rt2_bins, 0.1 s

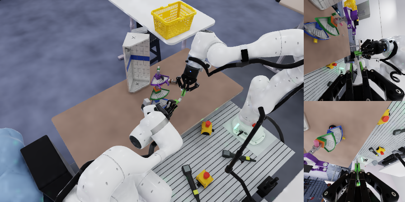R 249 -28 267, -13 40 -91, -89 -45 -7, 5. L 208 66 285, 29 -92 -26, 5 -26 97, 28. Camera -274 578 1171, 50 -38 -78, -60 -80 0

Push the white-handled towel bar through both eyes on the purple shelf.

0 128 128 128 128 128 128 255 129 124 127 128 128 128 173
